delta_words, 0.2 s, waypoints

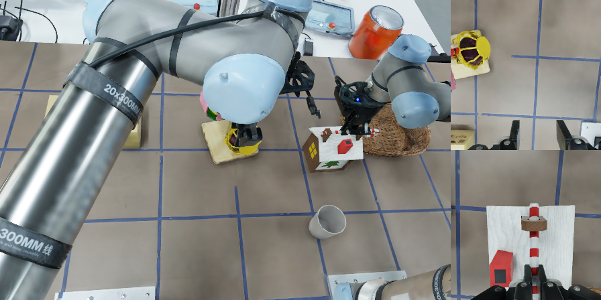R 458 731 525, 0 100 -1, -15 1 99, 9. L 100 520 346, 0 100 -1, 15 -1 -99, 40. Camera 954, 12 86 50, 99 -14 0

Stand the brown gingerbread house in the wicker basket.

R up 25 tipaway 0 close 8 L right 0 close 1
